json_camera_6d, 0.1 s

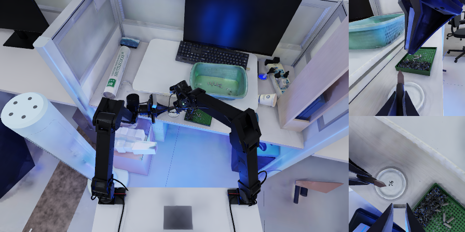R 30 -50 1007, -20 8 98, 90 -37 22, 16. L -43 -40 1047, 98 -7 17, 14 89 -44, 11. Camera 873, 2 -51 -86
{"right": {"position": [0.030, -0.050, 1.007], "rotation": [-0.382, -0.924, -0.003, 0.902, -0.373, 0.219], "gripper": 0.016}, "left": {"position": [-0.043, -0.040, 1.047], "rotation": [0.123, -0.455, -0.882, 0.136, 0.888, -0.439], "gripper": 0.011}}

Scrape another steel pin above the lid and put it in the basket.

{"right": {"position": [0.018, -0.054, 1.008], "rotation": [-0.448, -0.893, -0.040, 0.856, -0.441, 0.270], "gripper": 0.000}, "left": {"position": [-0.043, -0.040, 1.047], "rotation": [0.123, -0.455, -0.882, 0.135, 0.888, -0.439], "gripper": 0.000}}
